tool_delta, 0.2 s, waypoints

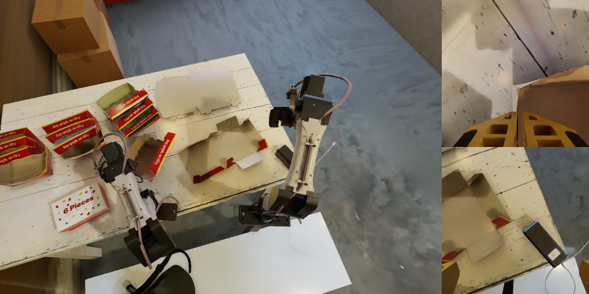R 251 685 457, 2 90 45, 100 0 -4, 94. L -368 891 339, -30 90 31, 32 -21 92, 2. Camera 989, 1 89 46, 100 -2 0

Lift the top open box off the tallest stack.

R500500500500500500500 L493495514501497496498
